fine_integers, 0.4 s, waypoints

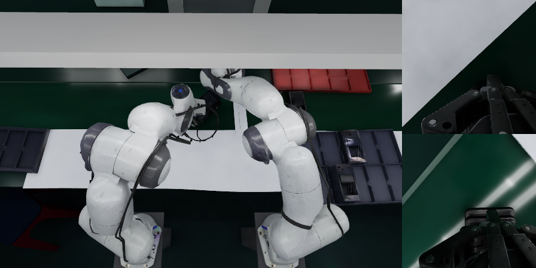R 667 -47 42, -8 7 -99, -72 -70 1, 0. L 509 97 45, 8 -6 -100, 71 70 1, 1. Camera 2 39 1184, 36 0 -93, 1 -100 0
66737,-4679,4179,-28597,12117,1570,11,50932,9716,4478,11796,28104,-397,107

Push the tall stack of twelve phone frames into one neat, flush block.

65776,-3527,4124,-28543,12147,1480,0,52242,8512,3957,11843,28196,-473,47
